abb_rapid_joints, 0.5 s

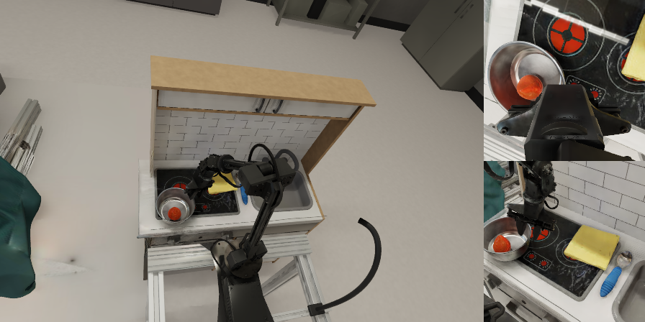R joints 14 10 40 20 42 -22, 232 94 73, -6 21 -98, 34 -92 -22, 25. Camera -203 248 854, 55 -33 -77, -19 -94 27
MoveAbsJ [14.0,9.5,40.4,20.5,42.4,-21.8], vmax, fine, tool0;
g_MoveTo 24.7;

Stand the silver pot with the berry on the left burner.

MoveAbsJ [15.6,16.5,41.2,23.8,35.5,-24.3], vmax, fine, tool0;
g_MoveTo 0.0;
